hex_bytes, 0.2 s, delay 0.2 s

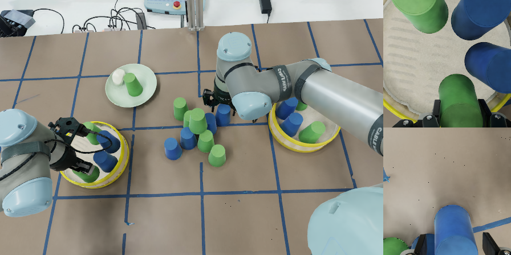R 73 750 391, 1 100 0, 97 -1 -24, 68. L -367 719 188, 0 100 0, 95 0 -32, 47. Camera 813, -4 91 40, 100 5 0

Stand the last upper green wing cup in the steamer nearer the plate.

800800800800800800AEC8008008008008008003DA
